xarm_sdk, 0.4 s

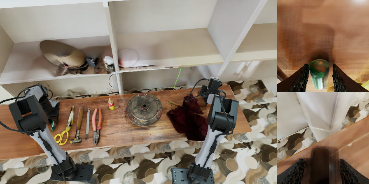R 528 -478 14, 68 -27 -68, -38 -93 -2, 53. L 271 482 16, -28 -3 -96, 12 -99 0, 37. Camera -128 -43 963, 55 2 -83, 4 -100 -1
right.set_servo_cartesian([527.6, -478.2, 13.8, -178.6, -47.1, -23.3])
right.set_gripper_position(481)
left.set_servo_cartesian([271.1, 482.1, 16.5, 180.0, 16.3, 7.0])
left.set_gripper_position(336)

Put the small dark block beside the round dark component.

right.set_servo_cartesian([524.4, -477.8, 6.4, -179.7, -46.1, -22.8])
right.set_gripper_position(0)
left.set_servo_cartesian([273.4, 482.6, 22.1, 180.3, 15.5, 7.0])
left.set_gripper_position(341)
